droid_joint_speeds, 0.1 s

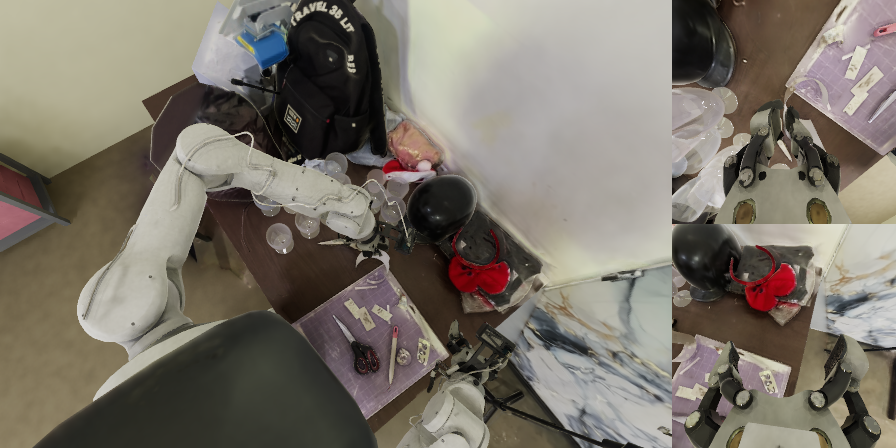R joints -89 -74 90 -127 -74 1 64, 457 -242 175, 81 12 -57, 16 -99 1, 120. L joints -2 -52 17 -94 9 -6 -43, 448 83 109, 19 -38 -91, -89 -45 0, 3. Camera 206 0 997, 22 24 -95, 74 -67 0

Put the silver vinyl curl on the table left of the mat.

[0.00, 0.00, 0.00, 0.00, 0.00, 0.00, 0.00, 0.00, -0.01, 0.12, 0.03, -0.02, 0.17, -0.46, 0.04, 1.00]
